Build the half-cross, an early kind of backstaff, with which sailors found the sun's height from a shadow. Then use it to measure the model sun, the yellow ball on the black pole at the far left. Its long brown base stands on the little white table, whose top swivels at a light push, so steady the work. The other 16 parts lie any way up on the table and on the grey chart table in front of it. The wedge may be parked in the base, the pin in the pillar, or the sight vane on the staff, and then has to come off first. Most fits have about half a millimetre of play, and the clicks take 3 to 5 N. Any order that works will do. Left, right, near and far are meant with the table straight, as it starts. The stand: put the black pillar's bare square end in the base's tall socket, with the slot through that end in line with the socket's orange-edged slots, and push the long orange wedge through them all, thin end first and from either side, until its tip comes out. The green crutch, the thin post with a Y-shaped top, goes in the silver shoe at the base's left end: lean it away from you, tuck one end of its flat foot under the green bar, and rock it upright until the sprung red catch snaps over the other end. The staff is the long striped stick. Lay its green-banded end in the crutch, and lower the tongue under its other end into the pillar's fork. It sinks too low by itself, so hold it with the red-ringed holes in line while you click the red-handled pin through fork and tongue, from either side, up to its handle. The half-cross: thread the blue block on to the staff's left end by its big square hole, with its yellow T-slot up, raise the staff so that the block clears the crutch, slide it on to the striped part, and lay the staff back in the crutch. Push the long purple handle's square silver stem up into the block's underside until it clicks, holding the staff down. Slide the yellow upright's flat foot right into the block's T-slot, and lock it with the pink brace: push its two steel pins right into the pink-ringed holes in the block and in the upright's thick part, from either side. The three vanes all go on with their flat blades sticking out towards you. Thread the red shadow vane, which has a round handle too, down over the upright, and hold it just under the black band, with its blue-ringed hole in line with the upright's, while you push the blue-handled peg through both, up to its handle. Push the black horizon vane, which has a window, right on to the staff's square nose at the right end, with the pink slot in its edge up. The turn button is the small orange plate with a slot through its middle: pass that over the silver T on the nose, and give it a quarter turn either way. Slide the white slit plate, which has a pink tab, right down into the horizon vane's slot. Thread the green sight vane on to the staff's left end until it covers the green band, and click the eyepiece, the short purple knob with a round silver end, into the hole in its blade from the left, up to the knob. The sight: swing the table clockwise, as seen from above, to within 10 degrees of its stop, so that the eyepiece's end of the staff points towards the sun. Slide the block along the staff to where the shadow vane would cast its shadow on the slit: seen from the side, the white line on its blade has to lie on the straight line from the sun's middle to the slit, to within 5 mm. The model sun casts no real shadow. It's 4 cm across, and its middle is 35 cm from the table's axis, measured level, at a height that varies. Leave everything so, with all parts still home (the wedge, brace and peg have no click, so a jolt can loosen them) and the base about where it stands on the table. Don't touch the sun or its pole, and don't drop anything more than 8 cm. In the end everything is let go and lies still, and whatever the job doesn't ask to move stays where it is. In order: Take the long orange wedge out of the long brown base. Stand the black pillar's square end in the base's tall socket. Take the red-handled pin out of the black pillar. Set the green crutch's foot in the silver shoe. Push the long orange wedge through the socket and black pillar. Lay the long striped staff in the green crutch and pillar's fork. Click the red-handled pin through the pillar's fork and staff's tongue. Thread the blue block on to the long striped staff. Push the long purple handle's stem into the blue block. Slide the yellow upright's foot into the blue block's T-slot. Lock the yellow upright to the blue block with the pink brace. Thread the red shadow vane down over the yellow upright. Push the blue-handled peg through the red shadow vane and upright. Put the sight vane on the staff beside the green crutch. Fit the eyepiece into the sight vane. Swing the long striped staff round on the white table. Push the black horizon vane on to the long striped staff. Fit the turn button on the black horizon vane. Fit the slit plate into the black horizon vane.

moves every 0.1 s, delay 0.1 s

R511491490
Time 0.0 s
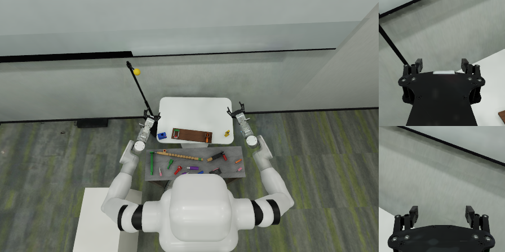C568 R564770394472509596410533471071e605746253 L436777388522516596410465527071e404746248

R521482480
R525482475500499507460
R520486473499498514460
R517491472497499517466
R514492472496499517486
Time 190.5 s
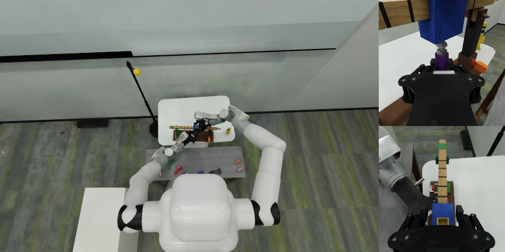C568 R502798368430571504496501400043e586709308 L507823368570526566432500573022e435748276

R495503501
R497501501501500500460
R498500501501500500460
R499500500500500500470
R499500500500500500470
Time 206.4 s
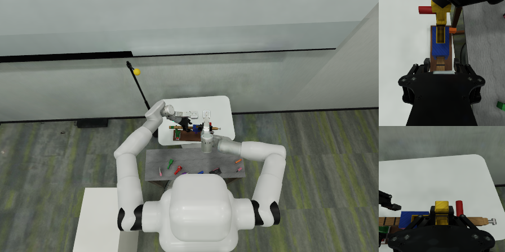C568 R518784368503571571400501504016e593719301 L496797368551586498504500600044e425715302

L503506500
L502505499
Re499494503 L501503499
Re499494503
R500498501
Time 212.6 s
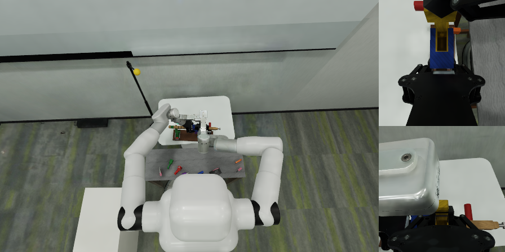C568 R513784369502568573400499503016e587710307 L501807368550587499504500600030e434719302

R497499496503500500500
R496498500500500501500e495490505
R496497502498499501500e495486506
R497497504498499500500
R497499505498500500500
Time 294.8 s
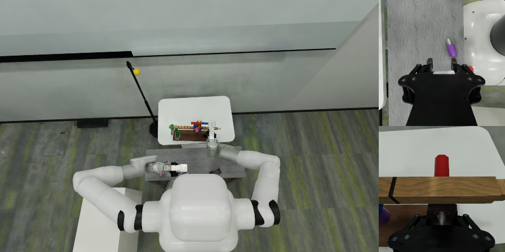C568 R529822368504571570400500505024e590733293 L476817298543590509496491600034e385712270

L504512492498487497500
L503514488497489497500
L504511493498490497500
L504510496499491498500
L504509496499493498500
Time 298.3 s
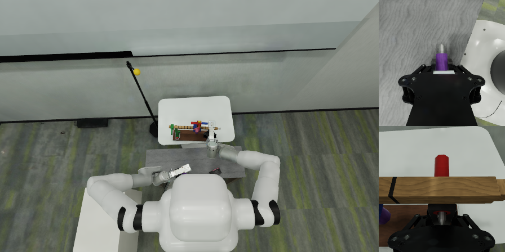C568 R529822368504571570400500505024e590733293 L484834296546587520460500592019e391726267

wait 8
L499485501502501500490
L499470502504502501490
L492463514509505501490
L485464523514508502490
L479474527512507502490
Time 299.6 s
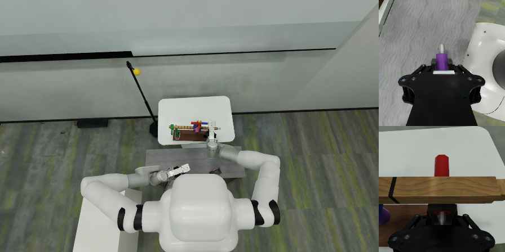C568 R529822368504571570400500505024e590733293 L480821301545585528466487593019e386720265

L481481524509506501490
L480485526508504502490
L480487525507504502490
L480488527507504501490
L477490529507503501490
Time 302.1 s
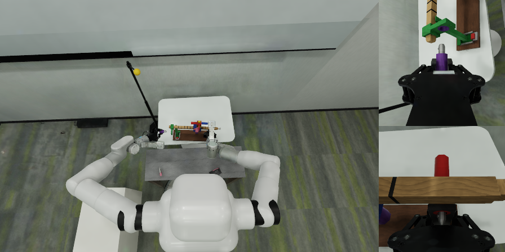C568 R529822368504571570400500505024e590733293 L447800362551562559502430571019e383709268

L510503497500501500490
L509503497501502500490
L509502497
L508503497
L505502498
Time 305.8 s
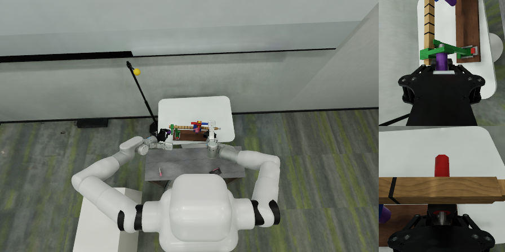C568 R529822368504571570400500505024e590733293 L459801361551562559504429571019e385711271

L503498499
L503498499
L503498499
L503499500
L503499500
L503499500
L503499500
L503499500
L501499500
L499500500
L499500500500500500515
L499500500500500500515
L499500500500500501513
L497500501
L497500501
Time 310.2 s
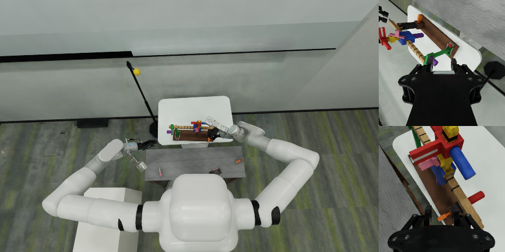C568 R527792357453583530453505412030e613700292 L440784335561571535566430528033e374695250

R497498518499482498500
R497500519499482498500
R498503518500485497500e480502517
R497504514500488498500e482504513
R495504510500491499500
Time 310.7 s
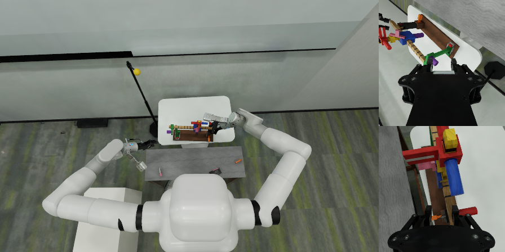C568 R526792363450585513480504402030e605698300 L440784335561571535566430528033e374695250

R497505508500492499500
R498503504500495499500
R499503505500496499500
R498504504499495499500
R497505506500495499500
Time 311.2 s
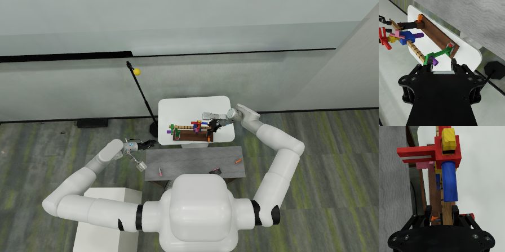C568 R525795366450586507490503401030e599699303 L440784336561571535566430528033e374695250

R498505504500496500500
R499503501
hold
hold
hold
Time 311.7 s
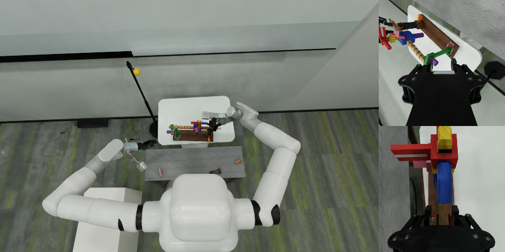C568 R525796367450586505493502400030e596700305 L440784335561571535566430528033e374695250

R495507501500498499500
R493511502
R492512501499498500500
R496508501
R496506501
R496506500
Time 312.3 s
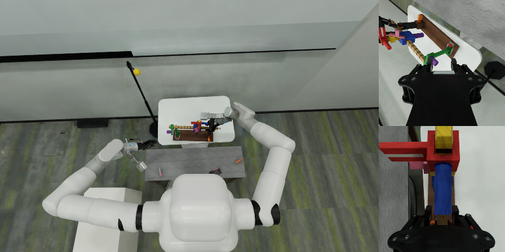C568 R522800367450587504496502400030e592702307 L440784335561571535566430528033e374695250

R495507500
R497505501
R497505501
R496506501
R497505500
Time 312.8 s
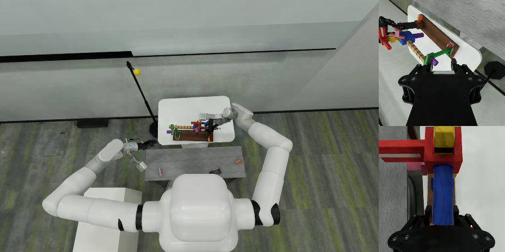C568 R521803367450587503496502400030e591704307 L440784335561571535566430528033e374695250

R498502500500500500470
R500500501500500500470
R500500501500500500482
R500500501500500500484
R500500500500500500484
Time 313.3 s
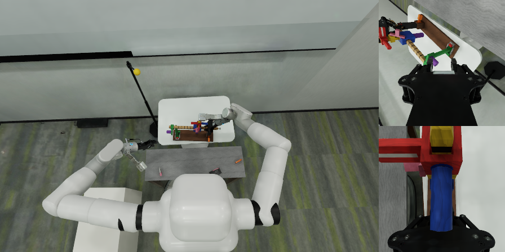C568 R520803367450587503496501400016e590704307 L440784335561571535566430528033e374695250

R500500500500500500484
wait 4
R498499499500502500490
R495499499500503500490
R494499498500505500490
R493499498500506500490
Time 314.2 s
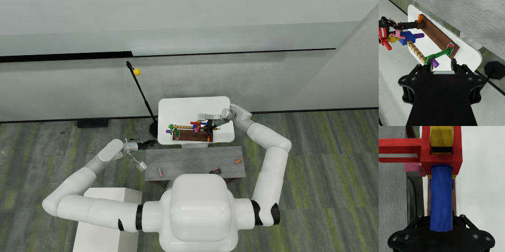C568 R518803367450587505492501400016e590705307 L440784335561571535566430528033e374695250

R491500497500507500490
R490500496500507500490
R489499496500508500490
R488499496500509500490
R486500496500510501490
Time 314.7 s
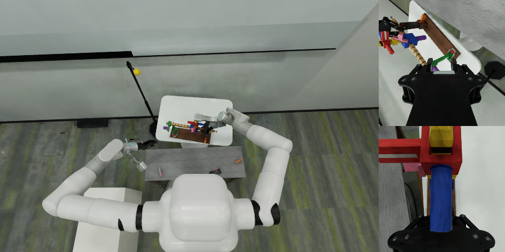C568 R513803365452587512478501402016e592705306 L440784335561571535566430528033e374695250

R486500497500510501490
R485499497500511500490
R484499497500511500490
R483499498500511500490
R483500499500511501490
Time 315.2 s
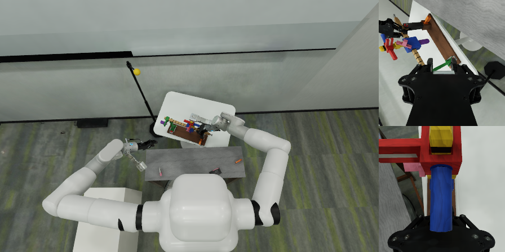C568 R506803364455587521459501409016e591709305 L440784335561571535566430528033e374695250

R483500500500510501490
R483499500500510500490
R483499501500511500490
R484500501500510500490e490518497
R485500502500510500490
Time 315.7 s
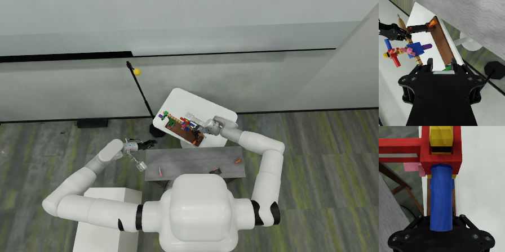C568 R498803365460587530443502418016e587715305 L440784335561571535566430528033e374695250

R485500501500510501490
R491500501500505501490
R492500502500504501490
R493500503500506500490
R492500501499505500490
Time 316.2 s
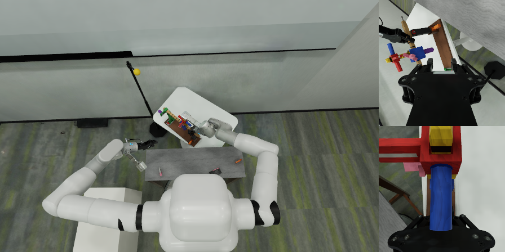C568 R493803365464587535433502426016e583720304 L440784335561571535566430528033e374695250

R493500502499504500490
R493499503500505500490
R494500502500504500490
R495500501500503500490
R496499502500504500490
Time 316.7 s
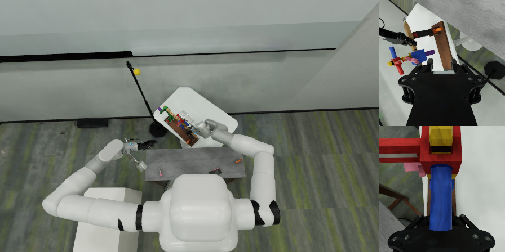C568 R491803366466587537428502431016e580723304 L440784335561571535566430528033e374695250

R497499501
hold
hold
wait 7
R499500500500500500514
R499500500500500500514
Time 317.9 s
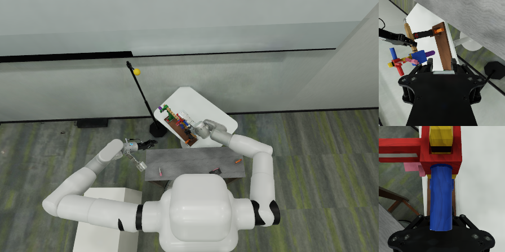C568 R490803367467587537426501432017e579724304 L440784335561571535566430528033e374695250

R500500500500500500512
hold
hold
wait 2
R506486494
R511472488
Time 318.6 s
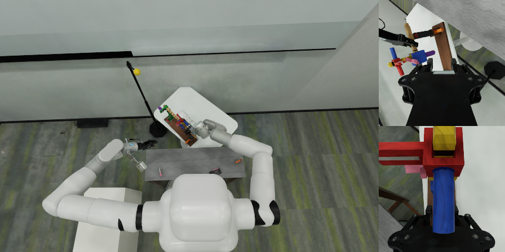C568 R490802365468587537426501432029e580722304 L440784335561571535566430528033e374695250

R513471485500492497500
R514478484499484493500
R519486479499482492525
R521490476500483493525
R516496483500490495516
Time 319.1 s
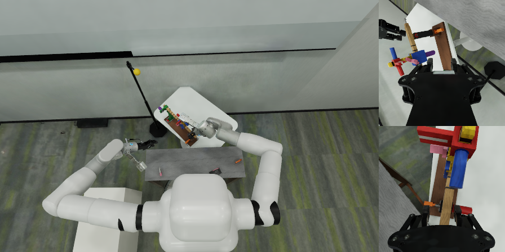C568 R498792354468591527445506417051e589714305 L440784335561571535566430528033e374695250

R515499483500492495500e511479502
R518503475499489495500e513476501
R520502475500488494500
R520504477500489495500
R519507472499489495500
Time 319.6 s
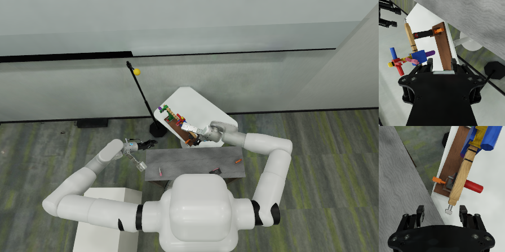C568 R506794343472594521461509408053e596706304 L440784335561571535566430528033e374695250

R521509470499489495500
R520510470499489495500e509483498
R520512470499489495500e507483499
R520511472499489495500
R519512472499489495500
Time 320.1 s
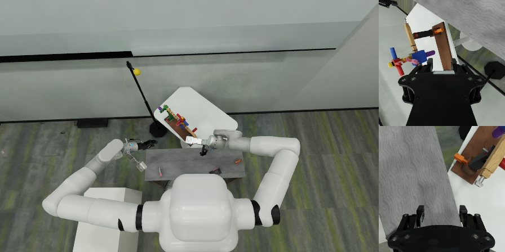C568 R516800328477596514481509402053e600700302 L440784335561571535566430528033e374695250

R519514471499490495500
R519515470499490495500
R512509481499494497500
R510509483499494497500
R511511483499492497500e497493503
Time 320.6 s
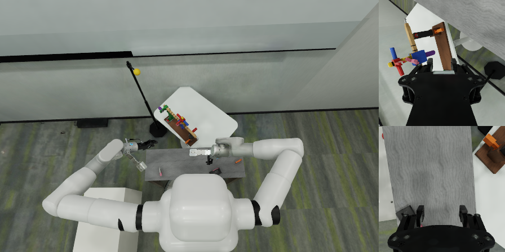C568 R523805317482598510496510401053e602698302 L440784335561571535566430528033e374695250

R512513479498492497500e497493503
R510510485499493497500
R507508487499494498500
R504504492500496499500
R503503494500497499500
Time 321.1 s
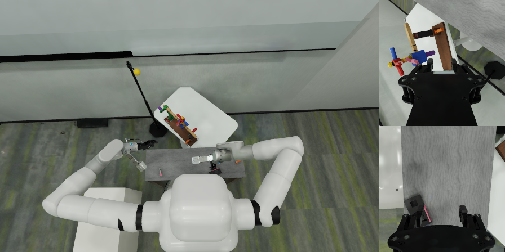C568 R528810310485599507507508401053e601697302 L440784335561571535566430528033e374695250

R503504494500497498500
R503505493499497498500
R503505493499497499500
R504505493500497499500
R504505493500497499500
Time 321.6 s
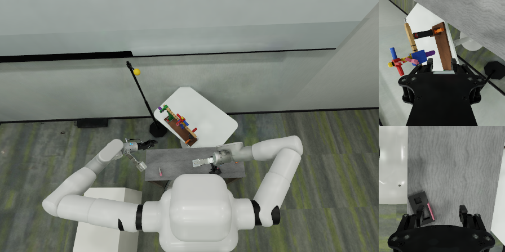C568 R529812307487599506511508401053e600697303 L440784336561571535566430528033e374695250

R502504493
R501502495
R500501497
hold
hold
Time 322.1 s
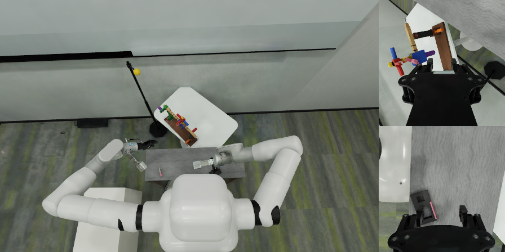C568 R530813306487599506513507401053e600698303 L440784336561571535566430528033e374695250

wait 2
R506511489499493497500
R512521480498488494500
R510517483498491495500
R507517488498491496500e493512502
R508520489499488495500e490515503
R506516490498492496500
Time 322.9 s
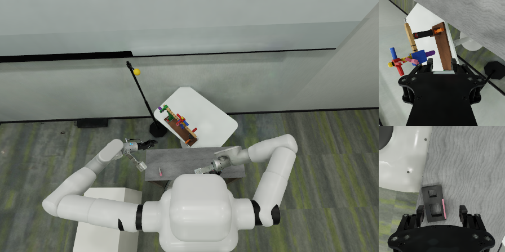C568 R534822299495600502532504405053e595701305 L440784336561571535566430528033e374695250

R503515493498494496500
R501517499500494497500
R501517497500494497500e495517499
R502510497499497498500e503515495
R500509497
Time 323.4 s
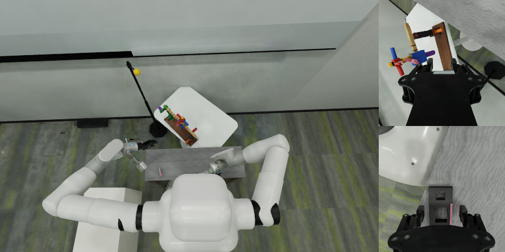C568 R535829297500600500542500409053e591706306 L440784336561571535566430528033e374695250

R501509500
R500509501
R499508501e504511495
R499505501e506510494
R501505499
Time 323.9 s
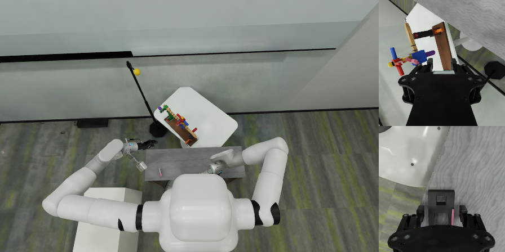C568 R535833297500600500542500409053e592710305 L440784336561571535566430528033e374695250

R501507500
R501506501
R499503501500500500460
R499501501501500500460e503503497
R499500501501500500460e503503497
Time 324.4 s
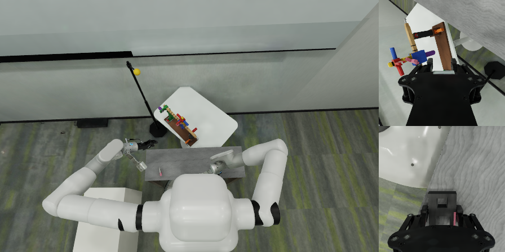C568 R536835297500600500541500409040e592713304 L440784336561571535566430528033e374695250

R500500500500501501461
R500500500500500501461
R500500500500500500461
hold
hold
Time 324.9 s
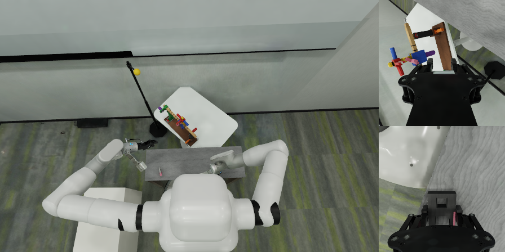C568 R535835297500600501541501409040e594712303 L440784336561571535566430528033e374695250

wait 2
R503486502 L500499500
R505471503 L500499501
R504474506 L499499501
R507474510
R511469512
R513465515
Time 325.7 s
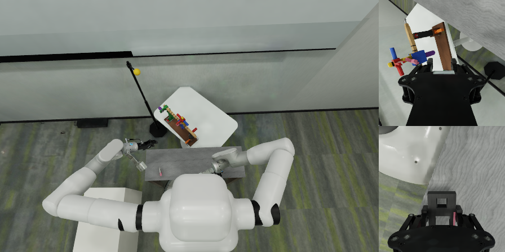C568 R538822299500600499541500409040e598704303 L440784335561571535566430528033e374695250

R511464516503495502490e523472489
R510464517504491503490e525472485
R508471513503493503490
R507472514505490504490
R507469514506485506490
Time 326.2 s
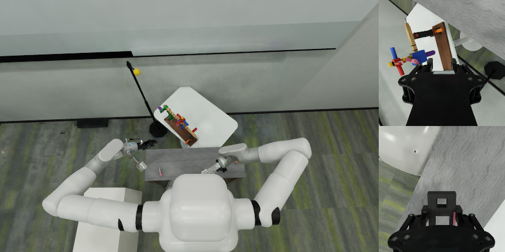C568 R542807304495600504554506416040e608691297 L440784336561571535566430528033e374695250

R507465516506483506490e529479471
R507465517506484506490e531487465
R504467516506485507490
R504468516507485507490
R503469516507484506490e523498465
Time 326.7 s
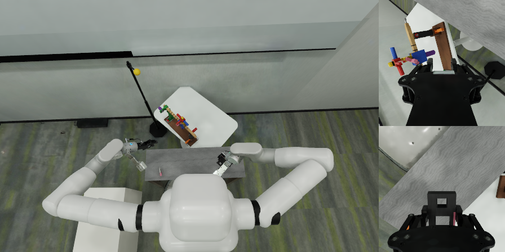C568 R544791311481598509576521438040e620683284 L440784336561571535566430528033e374695250

R502469516507484506490e521504466
R500471515506485507490
R501473514506485506490
R501473518507485506490
R499473517507484507490
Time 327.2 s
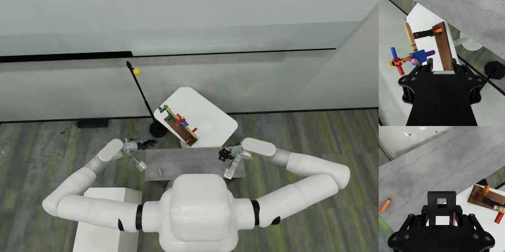C568 R544778316467594510588534467040e627683271 L440784336561571535566430528033e374694249

R498475516507485506490e506504487 L502488492499501500500
R498478516506486506490 L504475483498503499500
R498487510504491504490 L506477487499503499500
R500490508503492503490 L508478489499503499493
R497487508504489504490 L512473485498503498493
